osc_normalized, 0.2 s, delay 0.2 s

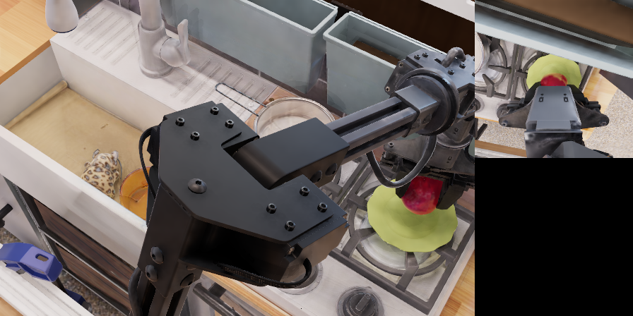R 360 -91 79, 1 0 -100, 27 -96 0, 37. Camera -20 -122 587, 48 33 -81, 57 -82 0

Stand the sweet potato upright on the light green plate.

[0.000, -0.006, -0.034, -0.002, -0.003, -0.022, -0.07]
